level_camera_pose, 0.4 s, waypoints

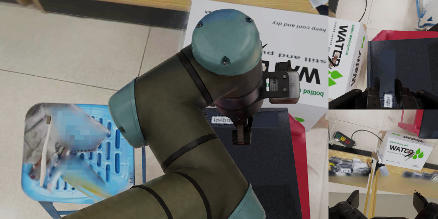R 360 413 224, 1 87 50, -100 1 1, 88. L 80 740 216, 16 99 -1, -4 0 -100, 26. Camera 1285, -8 95 30, 100 9 0
R590603306501587550400501501088 L520685304516599499496500400026

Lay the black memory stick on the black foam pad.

L520690304516599499496500400001
